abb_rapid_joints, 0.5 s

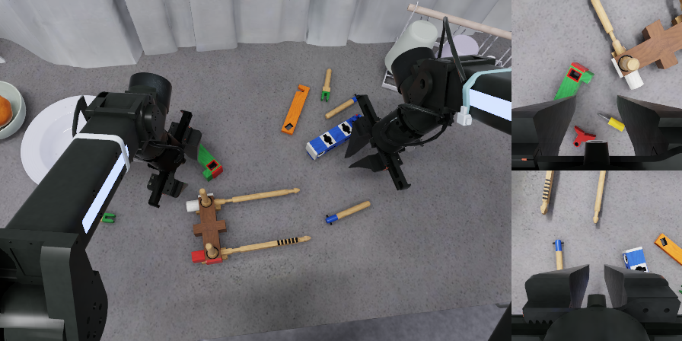R joints -10 118 76 -46 -25 78, 376 -245 123, 7 41 -91, 100 3 9, 18. L joints -18 140 114 -55 12 -75, 454 43 87, 2 -24 -97, -81 57 -16, 49. Camera 157 6 756, 36 -11 -92, -29 -96 1
T_ROB_R: MoveAbsJ [-9.6,118.3,75.6,-45.5,-24.9,77.7], vmax, fine, tool0;
T_ROB_R: g_MoveTo 18.2;
T_ROB_L: MoveAbsJ [-17.8,140.3,114.2,-54.6,12.0,-75.5], vmax, fine, tool0;
T_ROB_L: g_MoveTo 48.9;

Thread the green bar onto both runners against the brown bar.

T_ROB_R: MoveAbsJ [-9.6,117.8,75.8,-46.3,-23.6,77.7], vmax, fine, tool0;
T_ROB_R: g_MoveTo 17.6;
T_ROB_L: MoveAbsJ [-23.7,147.4,126.5,-57.4,-5.1,-64.5], vmax, fine, tool0;
T_ROB_L: g_MoveTo 49.6;
